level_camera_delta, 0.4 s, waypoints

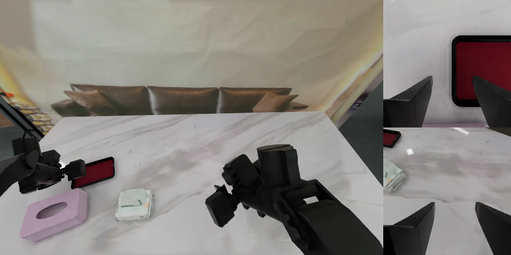R 86 411 201, -42 70 58, 81 0 58, 47. L -492 566 302, -16 91 39, 93 0 37, 48. Camera 617, -1 70 71, 100 1 0

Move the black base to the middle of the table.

R500500500500500500539 L500509503500501500488
